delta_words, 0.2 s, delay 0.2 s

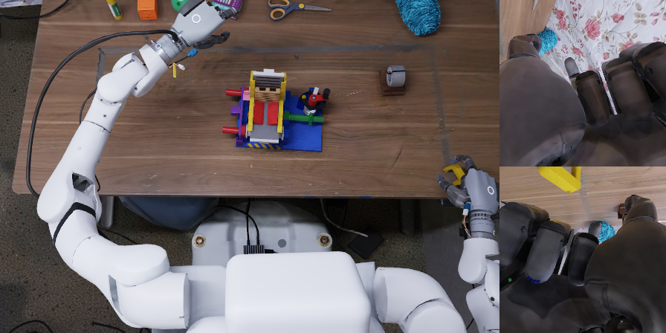R 524 1176 349, -23 81 54, -68 26 -68, 40, tips -60 -143 231, -58 -194 231, -25 -142 130, -7 -151 124, 12 -154 121. L -50 1017 687, 36 74 56, 39 -67 63, 36, tips -55 142 227, -56 189 228, -20 146 129, -1 148 123, 18 153 118. Camera 1279, 0 96 29, 100 0 0

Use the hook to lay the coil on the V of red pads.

R right 46 down 11 near 16 tipnear 3 cw 8 tipleft 9 close 1 L right 0 open 1t500501500i500499500
